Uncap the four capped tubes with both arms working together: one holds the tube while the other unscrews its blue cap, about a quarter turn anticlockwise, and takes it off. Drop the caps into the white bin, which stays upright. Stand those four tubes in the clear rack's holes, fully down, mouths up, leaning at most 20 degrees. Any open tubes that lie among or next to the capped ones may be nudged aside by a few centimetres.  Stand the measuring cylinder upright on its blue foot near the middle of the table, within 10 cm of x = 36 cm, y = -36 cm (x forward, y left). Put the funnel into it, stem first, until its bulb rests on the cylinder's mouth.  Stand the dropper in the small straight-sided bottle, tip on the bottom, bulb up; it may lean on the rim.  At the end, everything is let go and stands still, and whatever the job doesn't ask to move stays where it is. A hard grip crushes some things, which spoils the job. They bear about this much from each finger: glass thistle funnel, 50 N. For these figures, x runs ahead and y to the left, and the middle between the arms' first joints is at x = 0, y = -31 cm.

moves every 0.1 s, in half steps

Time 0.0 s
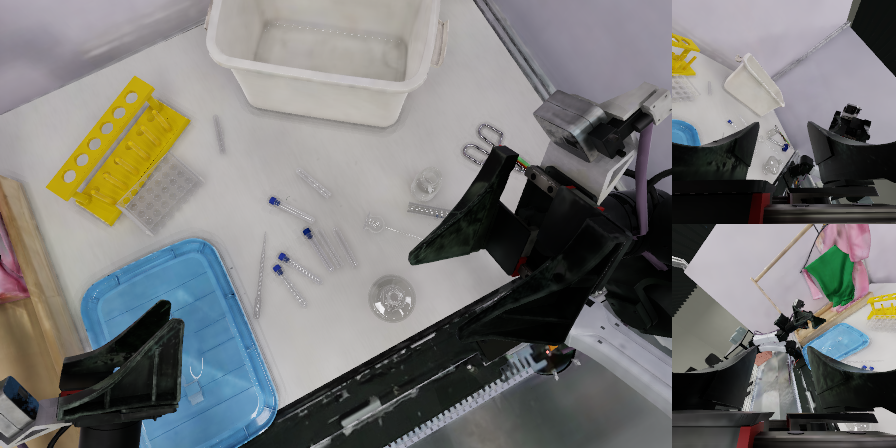C577 R519591258405474484471563572080 L453622254511479597551417476081

L510514508484500500495
L519530515467500502495
L525540521452498501491
L525532525447496505495
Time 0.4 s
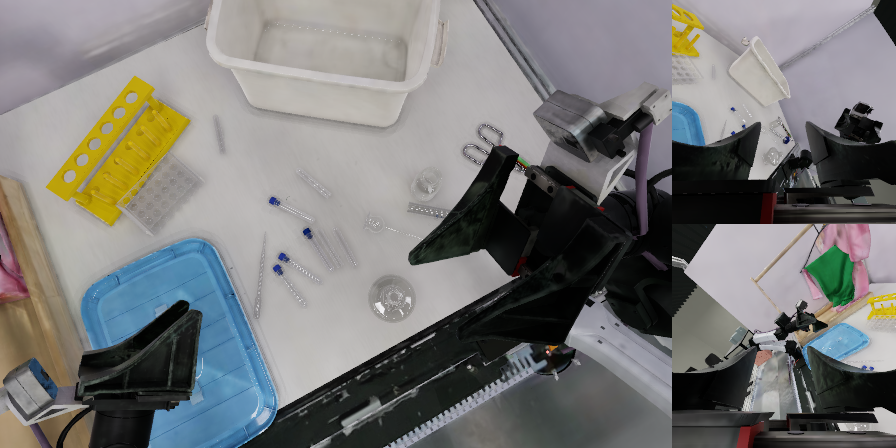C577 R519591258405474484471563572080 L457627256514494599549414488074

L518536526446492507492
L513544526443492508495
L514548524442492507491
L515544522443492508494
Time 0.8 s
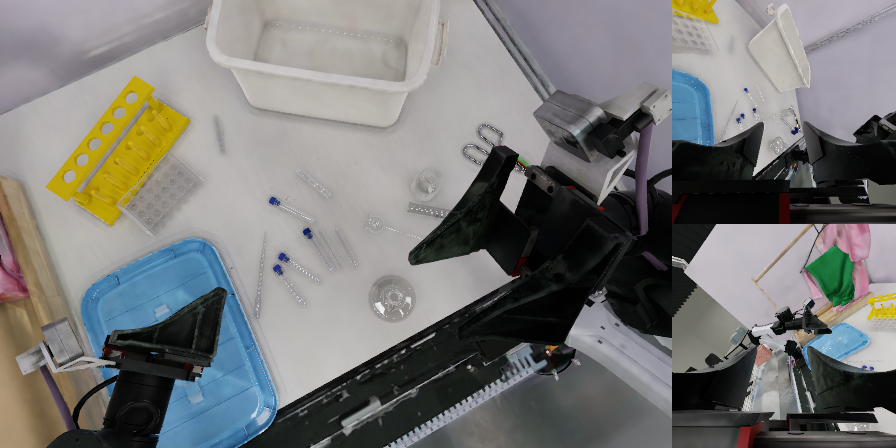C577 R519591258405474484471563572080 L461634259514520597551415510067

L517536519446492507491
L518534517447492505495
L518532517448492503492
L518528517448492503495
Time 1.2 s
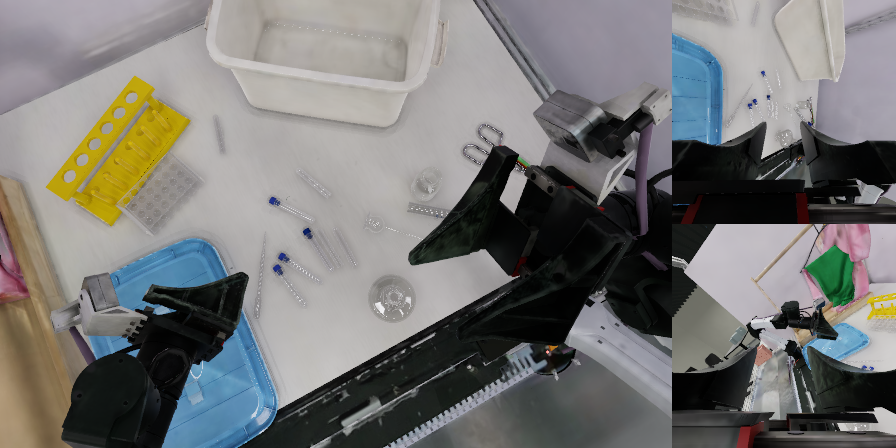C577 R519591258405474484471563572080 L466643264512552585554425538056

L520530518446492502491
L522530514446494502494
L522530514446494502491
L524530511446494502495
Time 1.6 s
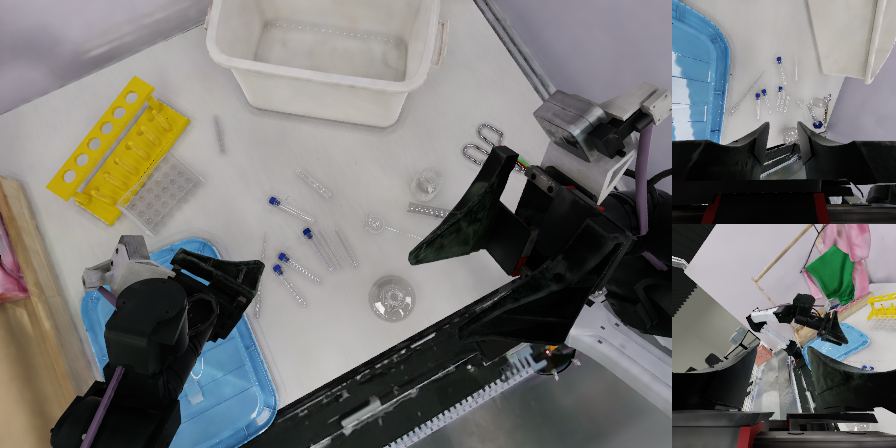C577 R519591258405474484471563572080 L469649267510572569555438556048

L524532511446494502492
L527532508444496501495
L527532506444496501491
L530530503443496500494
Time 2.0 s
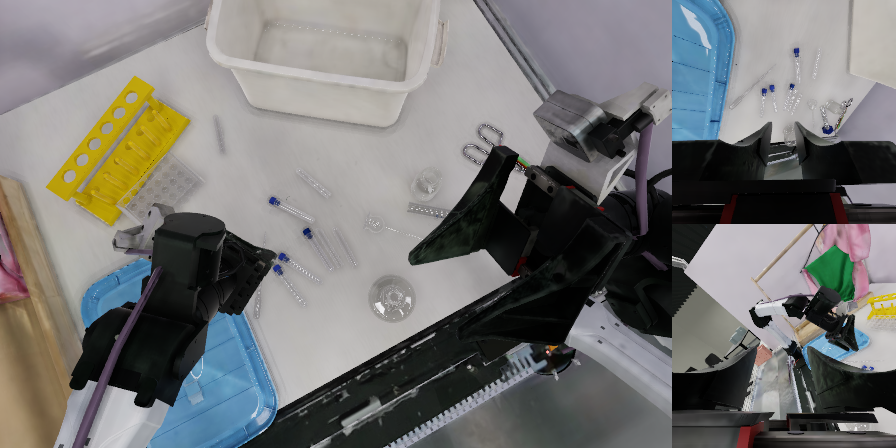C577 R519591258405474484471563572080 L473657272507589544554459573038

L532530500441498499491
L533530498441498499495
L532532495438498500492
L531534490438498500495
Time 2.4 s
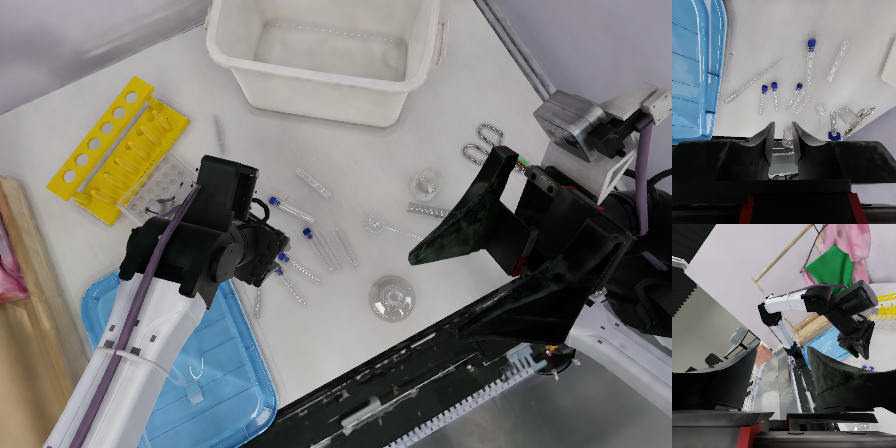C577 R519591258405474484471563572080 L478665277506598519554481582029

L522520480453498499500
L515518472464498499500
L510512469475498500500
L511508481482498499500
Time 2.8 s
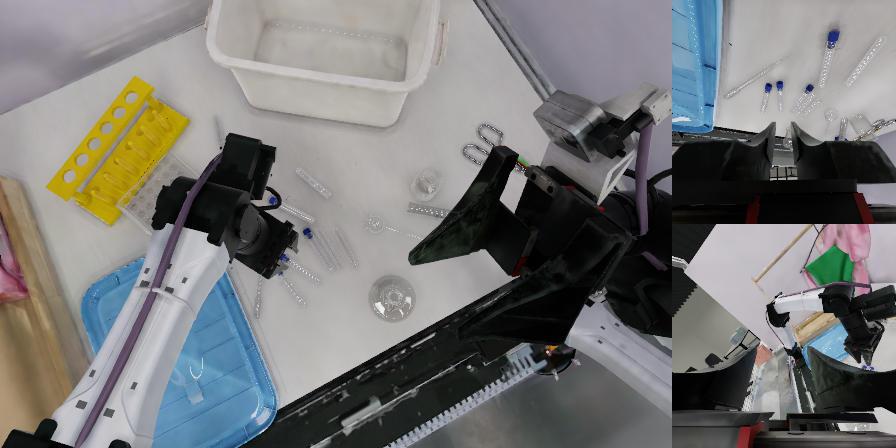C577 R519591258405474484471563572080 L479670276505600504554494584027

L512512491485498498500
L512512491487498499500
L511506492488498498500
L510502494489498499500
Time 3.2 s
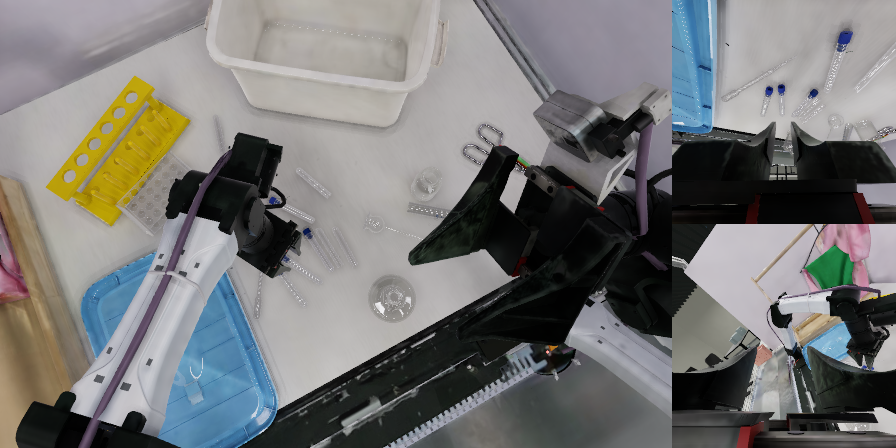C577 R519591258405474484471563572080 L480674276505600498553499585027

L512502495490500497500
L510504494489500499500
L509500491491500500500
L508492490494500499500
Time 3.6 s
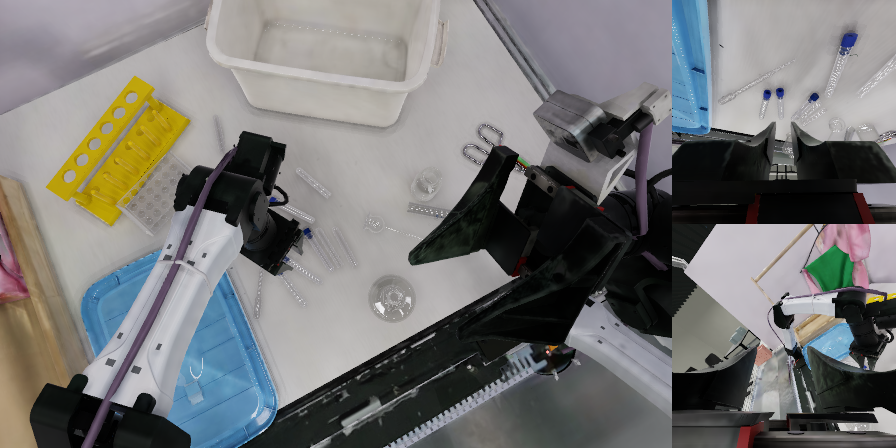C577 R519591258405474484471563572080 L480677276505600496553501585027

L508486490
L508484490
L508484490
L508484490
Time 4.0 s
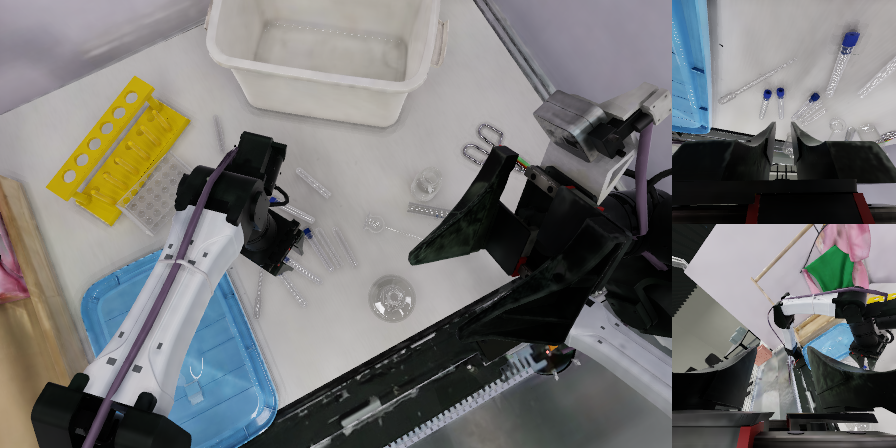C577 R519591258405474484471563572080 L481677276505600495554501584027

L507486492
L503488495
L500492496
L499496497
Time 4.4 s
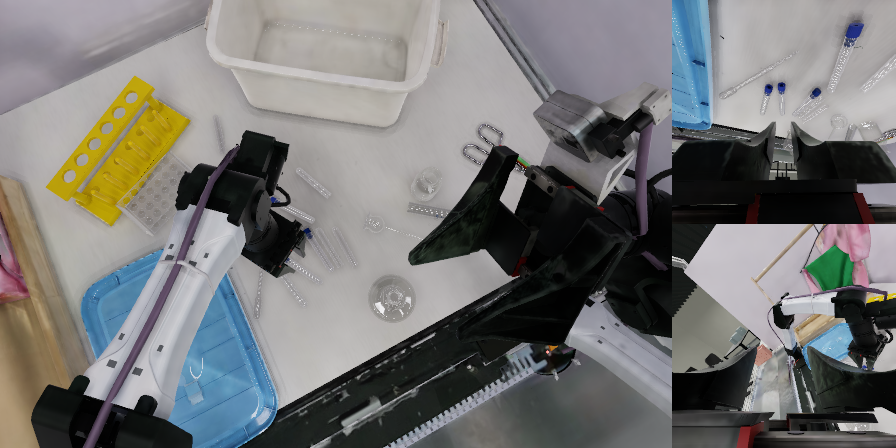C577 R519591258405474484471563572080 L481676275506600494554502584027

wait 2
L500498504
hold
L500498504
hold
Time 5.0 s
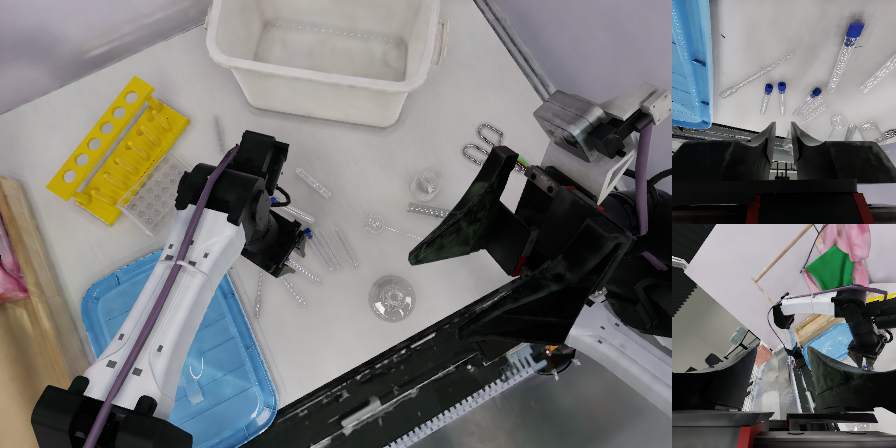C577 R519591258405474484471563572080 L481675275506600493553503584027

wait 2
L506522497
L512540491
L516554488
L515558485
L511550492
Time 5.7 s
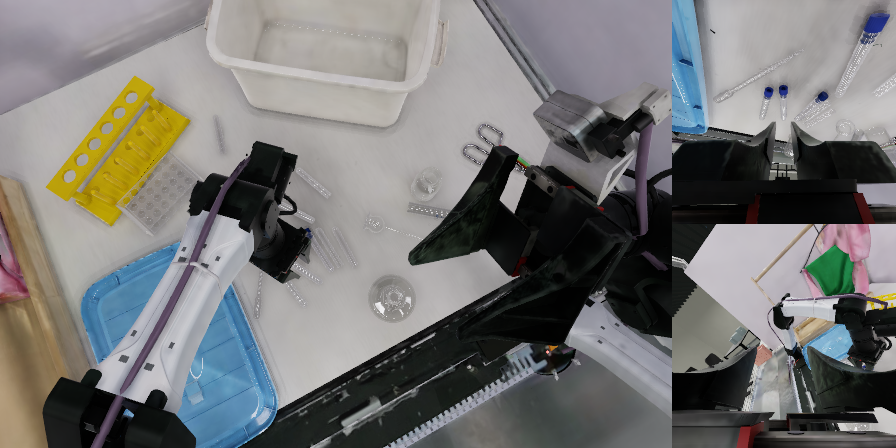C577 R519591258405474484471563572080 L483681273506600493554503584027

L507544499
L503542499
L501540498
L500540496
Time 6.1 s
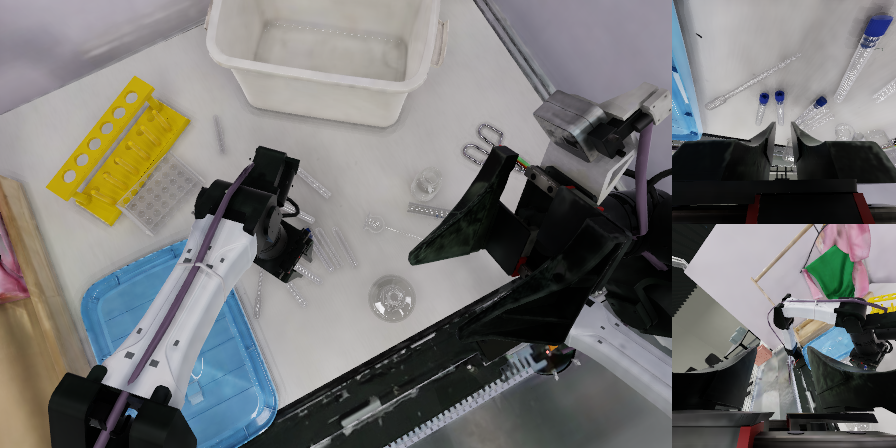C577 R519591258405474484471563572080 L484683274506600495553501585027

L499542493
L500544491
L499546490
L499542490
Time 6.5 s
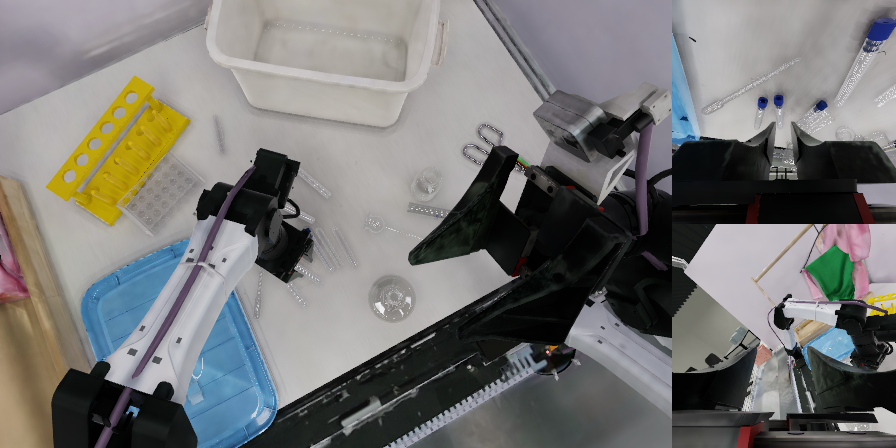C577 R519591258405474484471563572080 L484685274506600496553500585027

L498536487
L498532487
L498530487
L498528487495500502500
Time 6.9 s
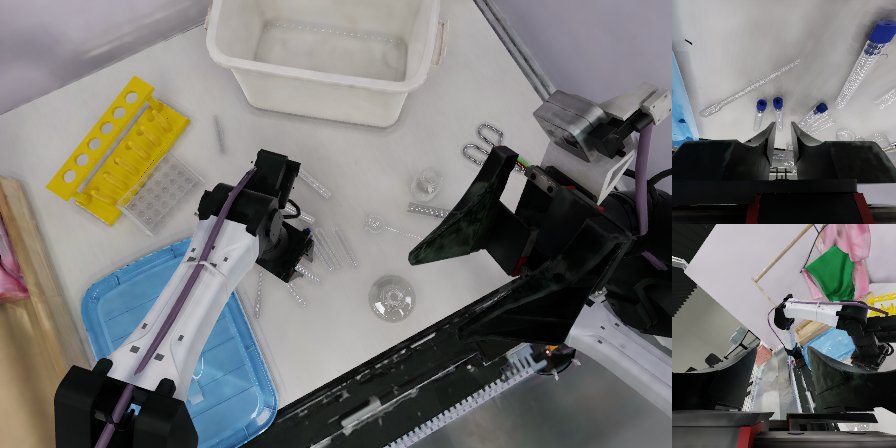C577 R519591258405474484471563572080 L484686274506600496553500585027

L498528487495500502500
L498526487495500502500
L499518493
L501506498
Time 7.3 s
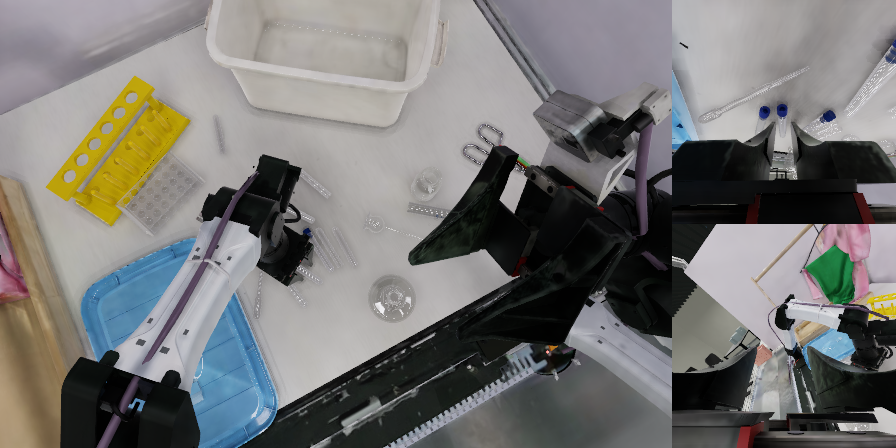C577 R519591258405474484471563572080 L484689273506600494553502585027

L501502498
hold
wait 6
L501502498499500502473
L499502497499500502473
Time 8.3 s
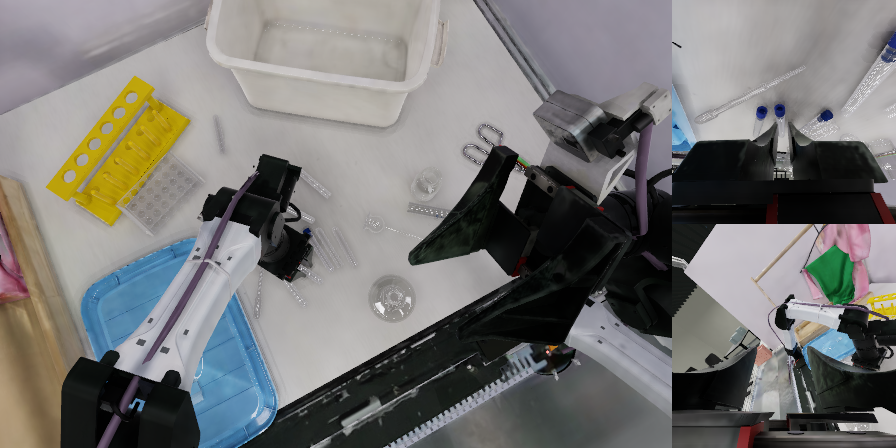C577 R519591258405474484471563572080 L484689274507600495553501585014

L498502495497500501483
L496502495497500501490
L496502495497500501490
L496502495497500501491
L495472497506506506491
L495444497516512509490
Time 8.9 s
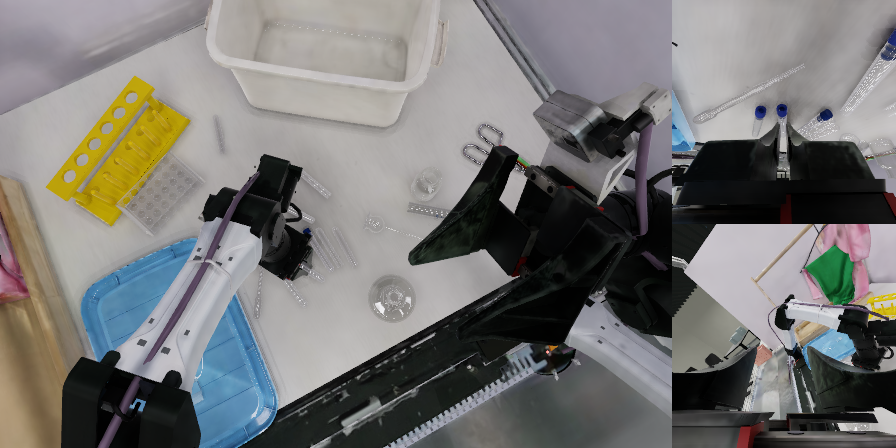C577 R519591258405474484471563572080 L485689273507600495553501585011

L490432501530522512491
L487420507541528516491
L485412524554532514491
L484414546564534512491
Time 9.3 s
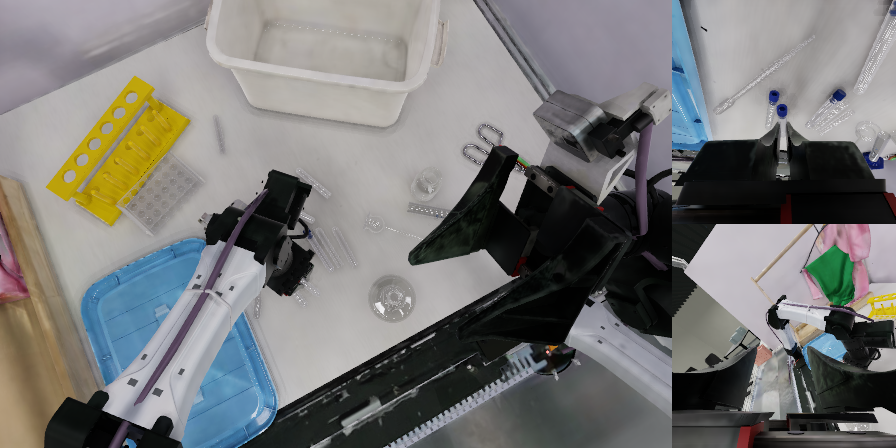C577 R519591258405474483471563572080 L483685268500600503563498577011

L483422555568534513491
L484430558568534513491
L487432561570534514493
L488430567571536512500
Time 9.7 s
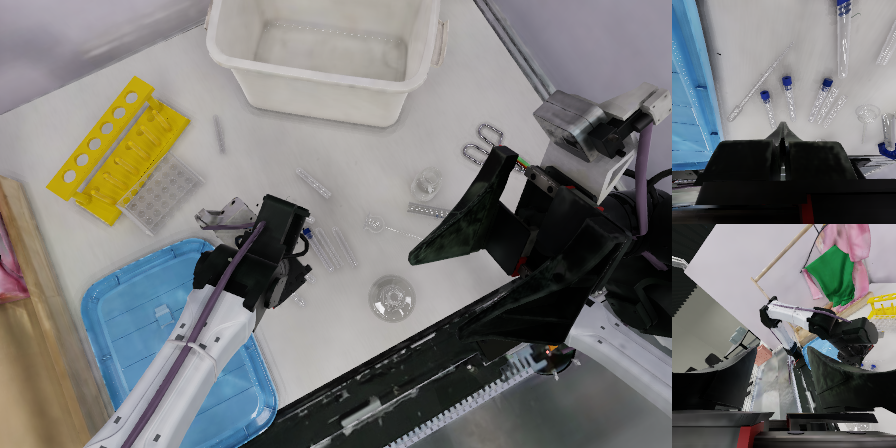C577 R519591258405474484471563572080 L481681268496598521574489566000

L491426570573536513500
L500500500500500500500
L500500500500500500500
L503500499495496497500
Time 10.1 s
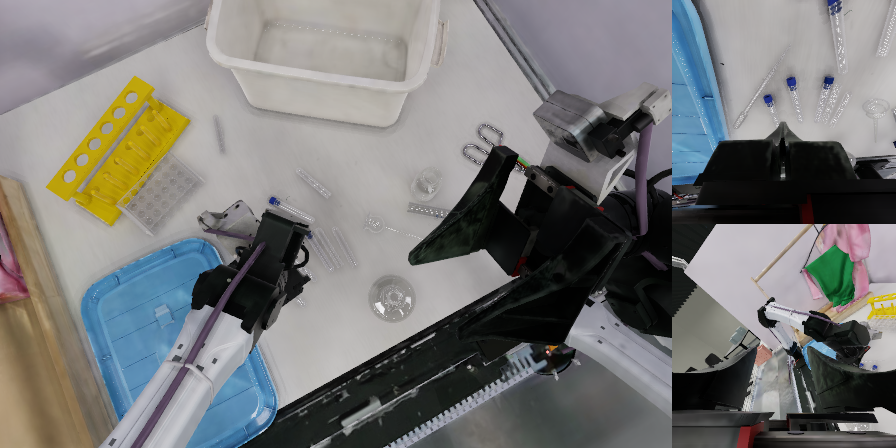C577 R519591258405474483471563572080 L479683267494596528580488559000

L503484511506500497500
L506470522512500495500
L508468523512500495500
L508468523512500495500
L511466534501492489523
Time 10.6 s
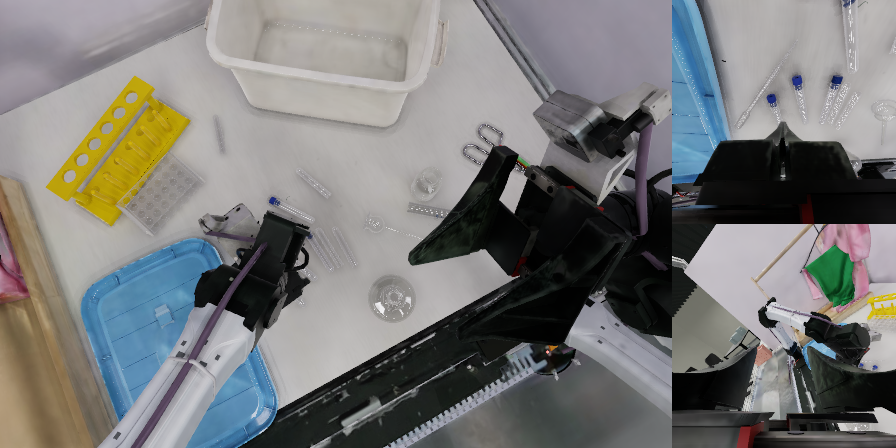C577 R519591258405474483471563572080 L479684266493596526580490559001

L514462544490482485523
L517462555478476481520
L512474552468470480500
L502488533458468481500
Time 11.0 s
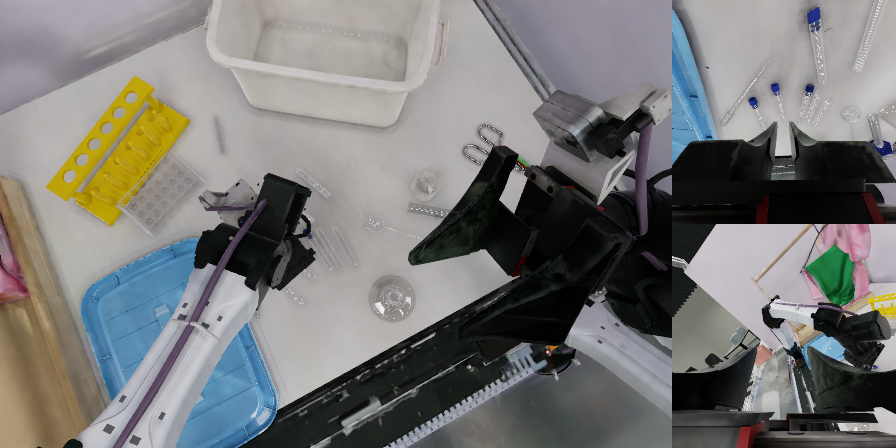C577 R519591258405474483471563572080 L483679274498598522575487565022

L502490522456468480500
L504498514461472483500
L504508509468476484500
L501510498476484489500
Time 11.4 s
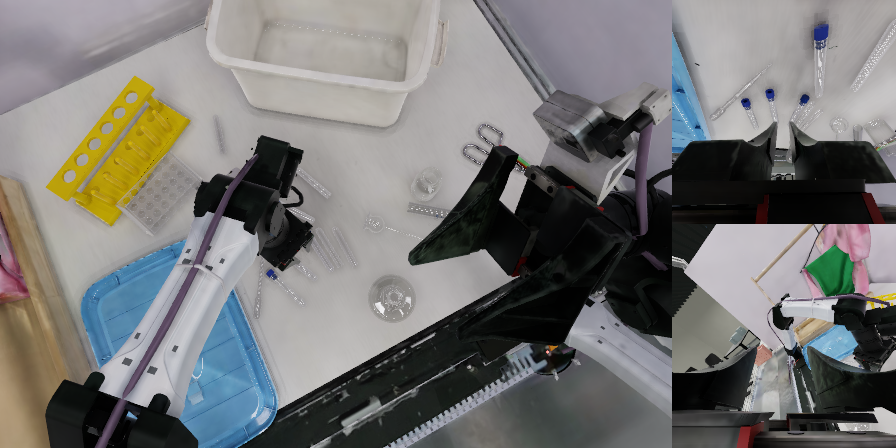C577 R519591258405474483471563572080 L483680279503600505565494575022

L499512497486488492500
L497510501494492494500
L498510508497494496500
L495510509499496497500
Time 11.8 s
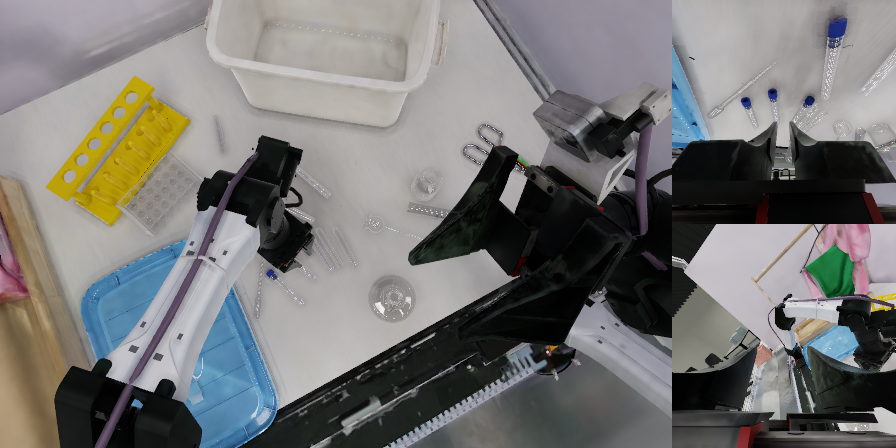C577 R519591258405474483471563572080 L484682277505600499563498578022

L495516509
L495520509
L493526508
L493528508
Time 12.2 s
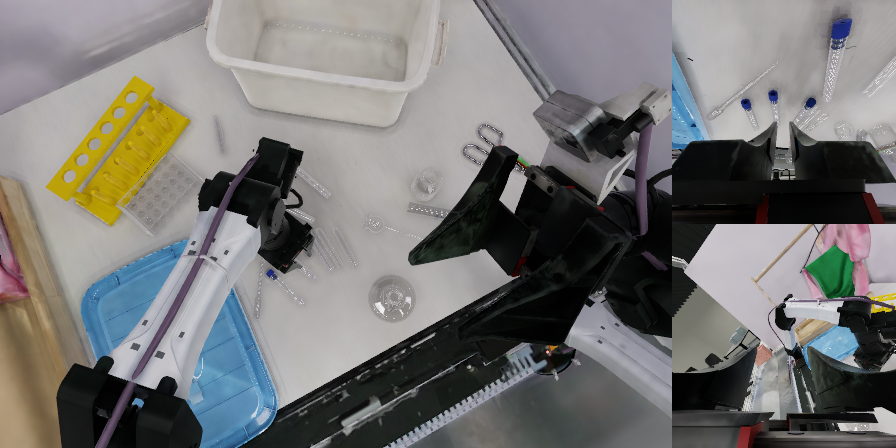C577 R519591258405474483471563572080 L484684277505600498563498578022

L493522508
L494516511
L494510511
L495510509
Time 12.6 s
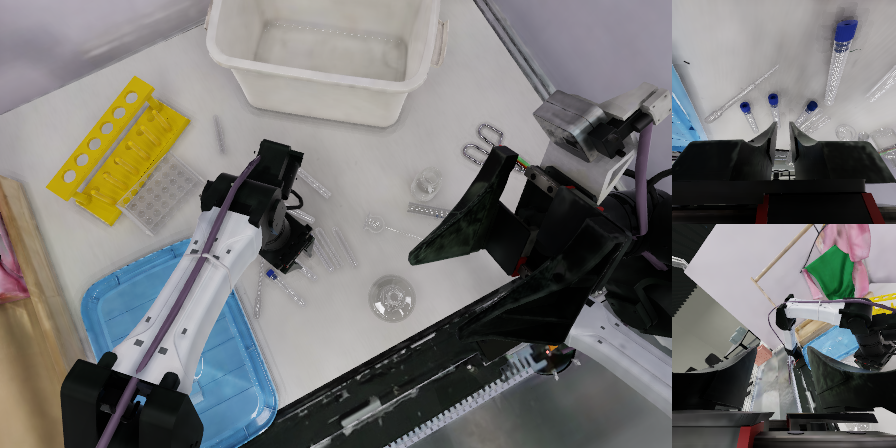C577 R519591258405474483471563572080 L484685277505600498563499578022

L495510509
L493508508
L494506506
L496502503
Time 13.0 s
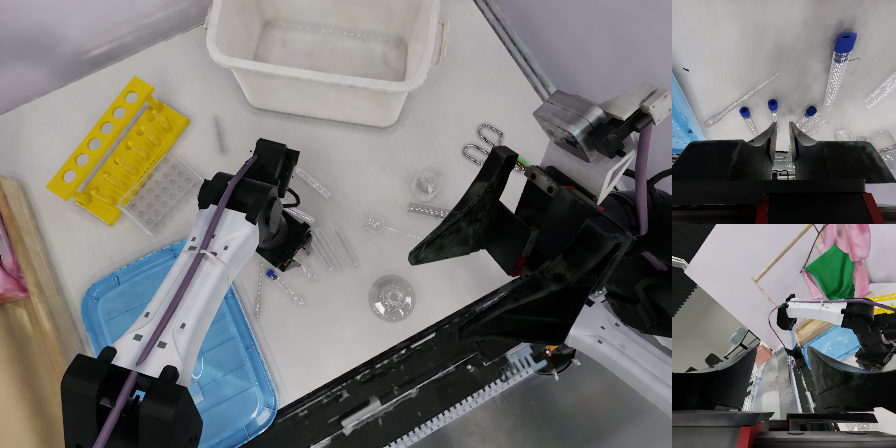C577 R519591258405474483471563572080 L483686278505600498562498579022

hold
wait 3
L503476499
L501452498
L502452501
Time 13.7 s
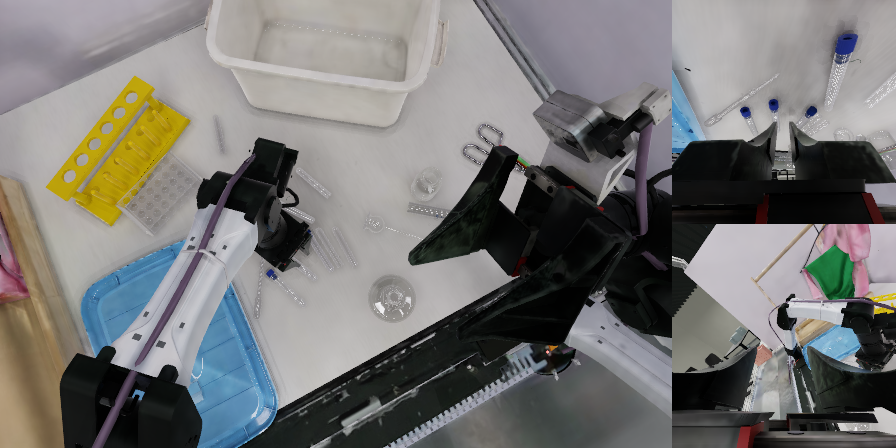C577 R519591258405474483471563572080 L483686278506600498562498579022

L503454504
L504464502
L503470499
L502470501
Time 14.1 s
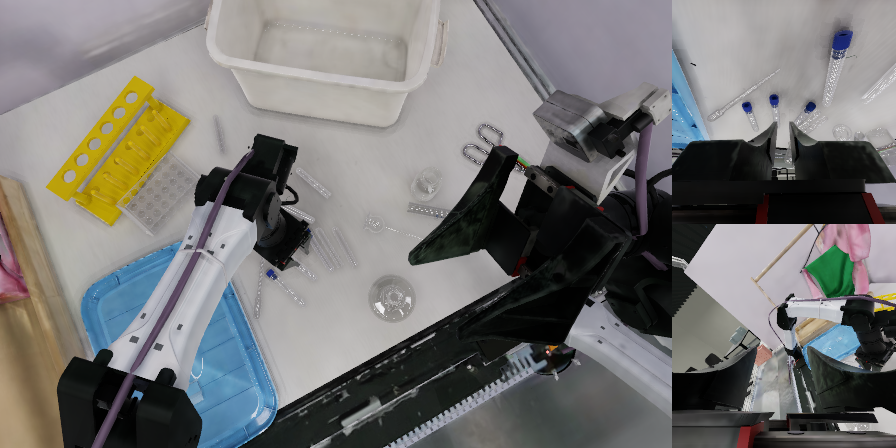C577 R519591258405474483471563572080 L483684278505600497562499579022

L503472504
L503476504
L503482504
L502486501
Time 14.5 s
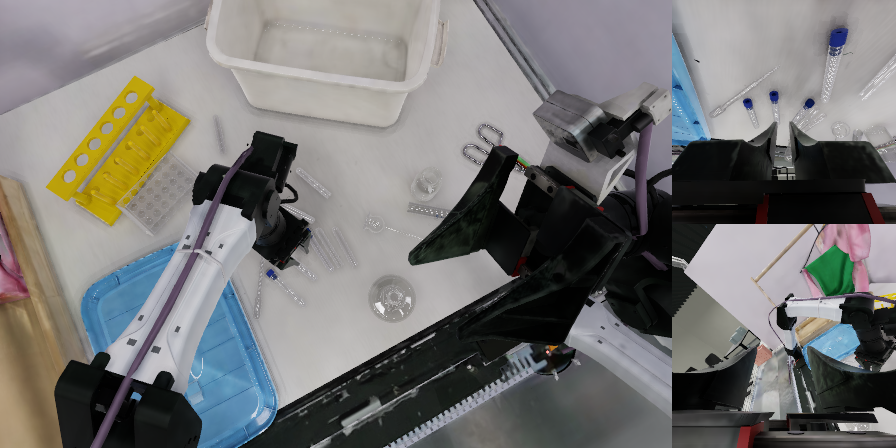C577 R519591258405474483471563572080 L483682278505600497562499579022

L503488504
L503492504
L501498503
hold
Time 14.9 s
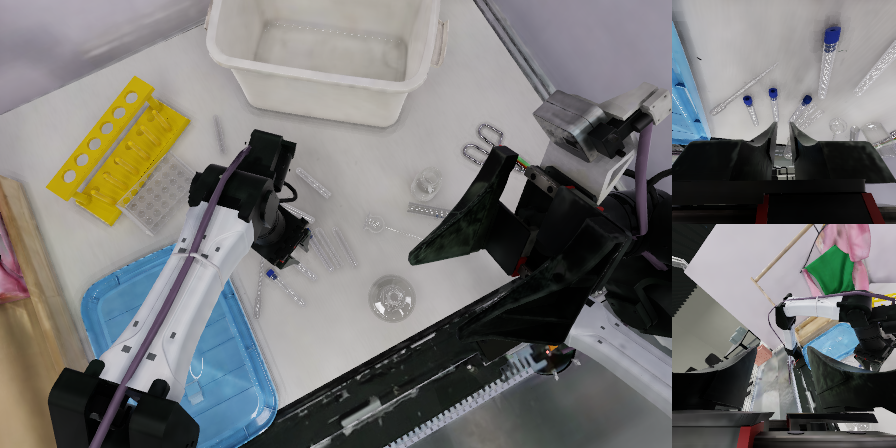C577 R519591258405474483471563572080 L483680278506600498562498579022

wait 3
L498516487493500501500
L496526477488500500500
L497530473487500502500
L497540473487500502500
L496546475487500502500
L495548479490500501500
